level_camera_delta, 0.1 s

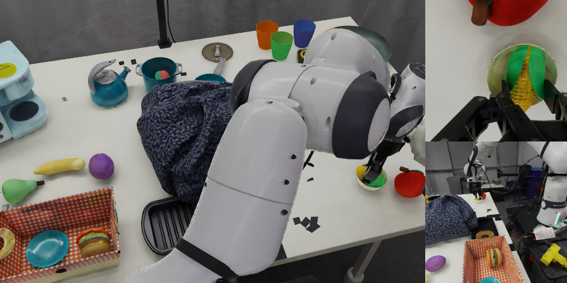R 410 918 704, -7 100 0, -42 -3 -91, 43. Camera 965, 0 75 66, 100 0 0

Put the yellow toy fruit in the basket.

R505508507502500499496
